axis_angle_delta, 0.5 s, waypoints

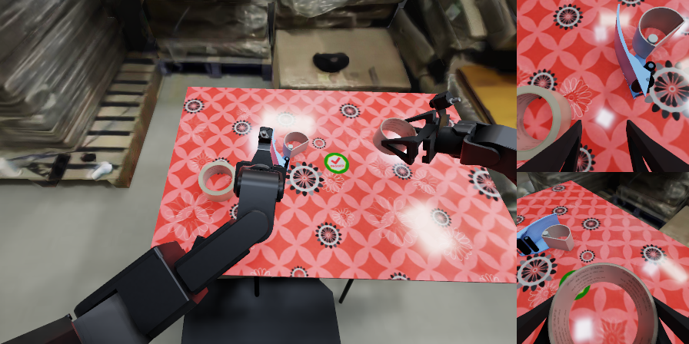R 562 -323 141, 60 60 -53, 70 -71 0, 82. L 478 7 94, 59 -5 -81, -14 -99 -4, 45. Base. Camera 214 27 576, 49 -3 -87, -2 -100 2

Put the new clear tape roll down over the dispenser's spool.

right position: 0.0 0.0 0.0; gripper: 4.1
left position: 0.6 7.3 1.0; rotation: 0.04 0.74 -0.67 15.4; gripper: 4.4
base: 0.0 0.0 0.0
